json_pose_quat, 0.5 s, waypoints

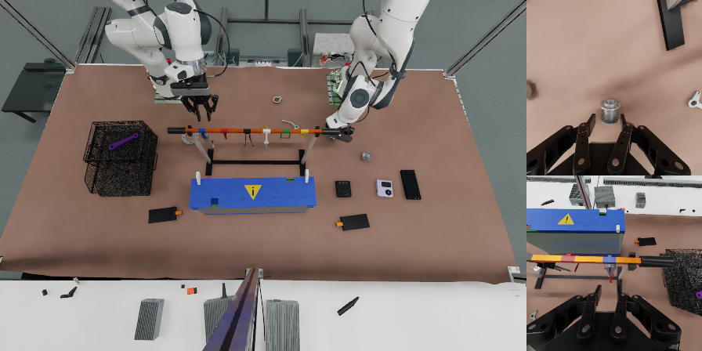R 391 -209 320, 43 1 -90, 2 -100 0, 36. L 294 411 45, -14 7 -99, -38 -93 -1, 54. Camera 868 27 1050, -31 0 -95, -1 100 0
{"right": {"position": [0.391, -0.209, 0.320], "rotation": [0.004, -0.976, -0.011, -0.219], "gripper": 0.036}, "left": {"position": [0.294, 0.411, 0.045], "rotation": [0.021, -0.978, 0.192, 0.077], "gripper": 0.054}}

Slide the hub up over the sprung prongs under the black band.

{"right": {"rotation": [0.004, -0.976, -0.011, -0.218]}, "left": {"position": [0.296, 0.407, 0.027], "rotation": [0.018, -0.976, 0.201, 0.079]}}
